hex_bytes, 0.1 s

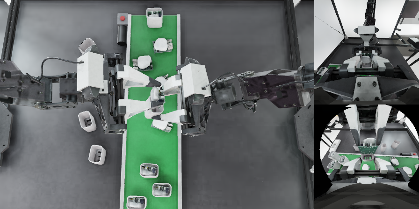R -14 673 188, -88 47 -6, -7 0 100, 42. L -12 588 191, 95 29 7, 8 0 -100, 34. Camera 817, -2 96 28, 100 2 0

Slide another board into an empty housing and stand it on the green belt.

800800800800800800FFF7E380A8197FD7EE811FFF
